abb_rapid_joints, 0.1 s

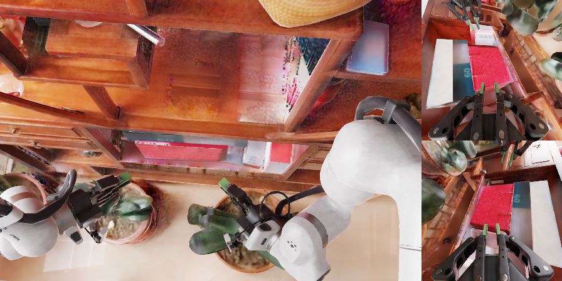R joints 0 85 10 -122 141 98 68, 351 -40 154, 63 69 -35, 25 24 94, 26. L joints 41 81 -6 -121 -101 114 -65, 343 238 161, 61 -71 -34, -25 24 -94, 29. Camera 164 -16 1291, 27 2 -96, 9 -100 0
T_ROB_R: MoveAbsJ [-0.5,84.8,9.8,-121.6,141.3,97.6,67.8], vmax, fine, tool0;
T_ROB_R: g_MoveTo 25.7;
T_ROB_L: MoveAbsJ [40.6,81.4,-6.5,-121.1,-101.5,113.8,-65.0], vmax, fine, tool0;
T_ROB_L: g_MoveTo 29.0;

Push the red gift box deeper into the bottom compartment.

T_ROB_R: MoveAbsJ [1.7,91.6,13.5,-111.8,149.0,101.7,66.6], vmax, fine, tool0;
T_ROB_R: g_MoveTo 13.2;
T_ROB_L: MoveAbsJ [39.0,90.0,-9.1,-112.5,-108.9,116.6,-62.0], vmax, fine, tool0;
T_ROB_L: g_MoveTo 12.9;
